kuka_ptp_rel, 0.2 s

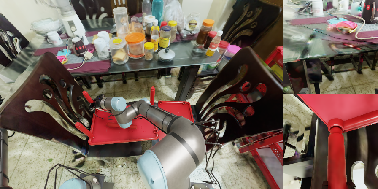R joints 129 -55 91 -182 -66 -16, 485 377 231, 33 80 -50, -93 38 -1, 27. L joints 139 -100 113 -150 -130 -148, 374 703 436, 85 1 -52, 0 -100 -2, 87. Camera 61 -20 909, 60 6 -80, 6 -100 -3

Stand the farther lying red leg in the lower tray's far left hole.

R: GRIP(0.1)
